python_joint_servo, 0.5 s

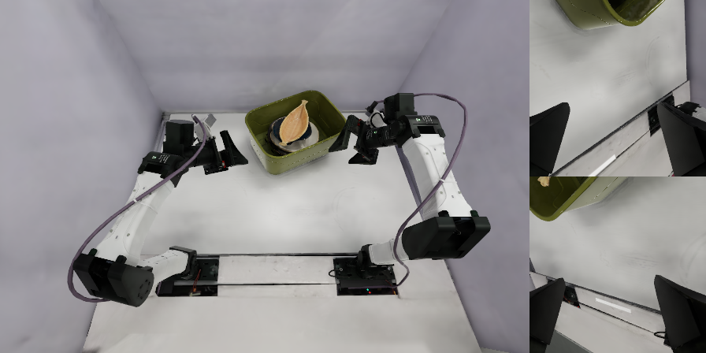R joints 0 85 91 -66 -28 21, 317 -216 257, 43 47 -77, -10 -83 -55, 93. L joints -12 69 69 -40 30 -29, 283 139 258, 52 -64 -57, -18 -73 66, 93. Camera -107 43 854, 49 0 -87, -1 -100 0
right.servo_j([-0.006, 1.482, 1.582, -1.150, -0.490, 0.362])
right.gripper.move(0.093)
left.servo_j([-0.208, 1.199, 1.196, -0.703, 0.529, -0.509])
left.gripper.move(0.093)

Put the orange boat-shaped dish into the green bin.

right.gripper.move(0.094)
left.servo_j([-0.211, 1.201, 1.197, -0.704, 0.518, -0.506])
left.gripper.move(0.094)
